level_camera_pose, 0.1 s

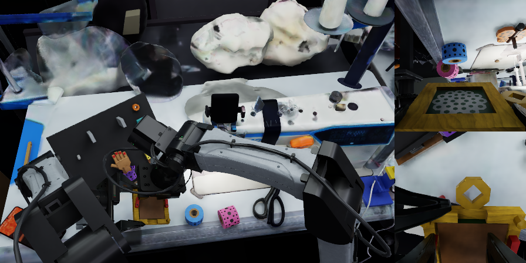R -111 692 314, -43 90 -4, 88 43 18, 44. L -139 709 290, 77 62 16, -15 -8 99, 82. Camera 820, 0 81 58, 100 0 0
R472673329457590496588543518044 L465677323577562516485492599082

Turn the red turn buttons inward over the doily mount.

R474674327461591488589541518043 L465677324577562518485489598068
